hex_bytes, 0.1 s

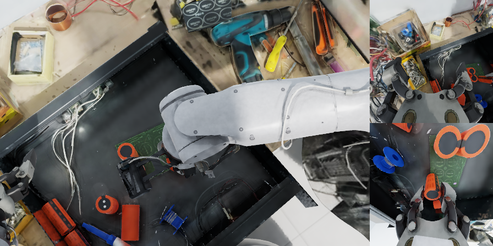R -17 847 135, -12 99 -6, -43 0 90, 37. L -319 703 105, -23 57 79, 96 -3 29, 121. Camera 920, 0 97 24, 100 0 0

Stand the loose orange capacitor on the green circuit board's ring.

83E85F814800800800FFF800800800800800800000
